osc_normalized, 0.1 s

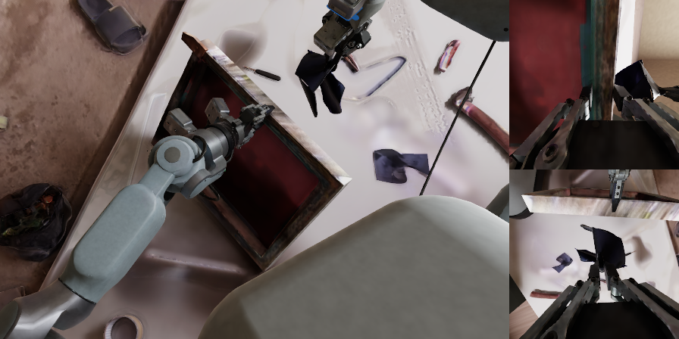R 434 -323 381, -4 17 -98, 94 34 3, 9. L 434 -184 286, 24 -76 -60, 15 -58 80, 32. Camera 98 35 1180, 26 -14 -96, -48 -88 0

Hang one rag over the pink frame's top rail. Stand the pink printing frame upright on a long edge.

[-0.026, 0.068, 0.046, 0.011, -0.001, 0.025, 1.00, -0.019, 0.069, 0.039, -0.072, -0.014, -0.014, 1.00]
